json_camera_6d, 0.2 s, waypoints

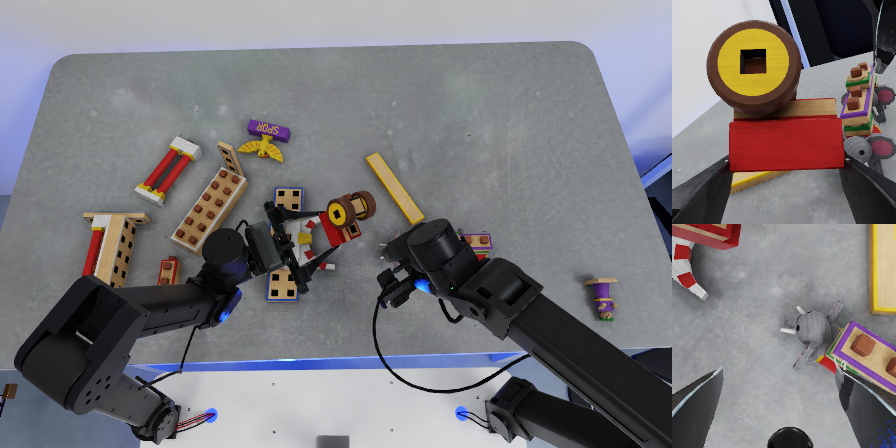R 116 70 741, -30 -7 95, 83 -52 22, 65. L -19 14 763, 90 -36 23, 38 92 -4, 63. Camera 847, 0 -41 -91
{"right": {"position": [0.116, 0.070, 0.741], "rotation": [-0.477, -0.854, -0.211, 0.827, -0.516, 0.223], "gripper": 0.065}, "left": {"position": [-0.019, 0.014, 0.763], "rotation": [0.200, -0.123, -0.972, 0.383, 0.923, -0.038], "gripper": 0.063}}

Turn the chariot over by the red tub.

{"right": {"position": [0.095, 0.054, 0.742], "rotation": [-0.355, -0.854, -0.380, 0.843, -0.468, 0.265], "gripper": 0.066}, "left": {"position": [-0.029, 0.004, 0.762], "rotation": [0.135, -0.005, -0.991, 0.411, 0.910, 0.052], "gripper": 0.022}}
